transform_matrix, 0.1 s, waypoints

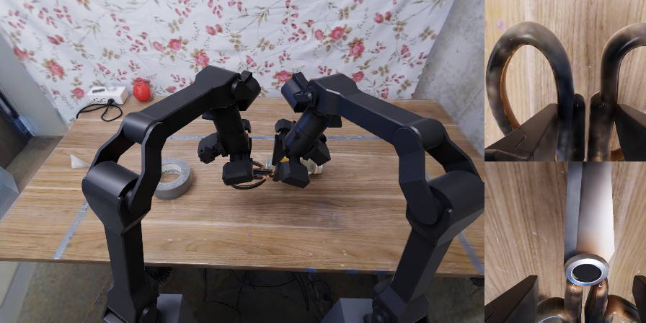R 313 -37 162, 0 40 -92, -100 0 0, 49. L 307 37 163, -3 -24 -97, 100 3 -3, 25. Camera -127 32 656, 69 2 -73, 2 -100 -1
right matrix: -0.004 -1.000 -0.001 0.313 -0.918 0.004 0.396 -0.037 -0.396 0.003 -0.918 0.162; gripper: 0.049
left matrix: -0.037 0.999 -0.026 0.307 0.971 0.029 -0.237 0.037 -0.236 -0.034 -0.971 0.163; gripper: 0.025

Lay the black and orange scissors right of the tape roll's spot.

right matrix: -0.006 -1.000 0.001 0.313 -0.918 0.005 0.397 -0.033 -0.397 0.002 -0.918 0.154
left matrix: -0.027 0.999 -0.026 0.307 0.971 0.020 -0.238 0.037 -0.238 -0.031 -0.971 0.163; gripper: 0.000
